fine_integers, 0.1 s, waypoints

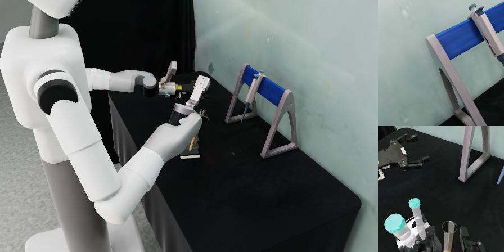R 466 -11 160, 58 66 -47, 67 -72 -18, 35. L 597 222 136, 94 -31 -9, -32 -86 -40, 69. Camera 19 -960 803, 33 77 -55, 92 -39 0
46556,-1147,16036,-22060,-7431,-12034,3545,59678,22189,13571,-21282,8165,-20718,6940

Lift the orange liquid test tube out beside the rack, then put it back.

46465,-1254,15972,-22092,-7397,-11987,1130,59678,22189,13572,-21282,8165,-20718,6940
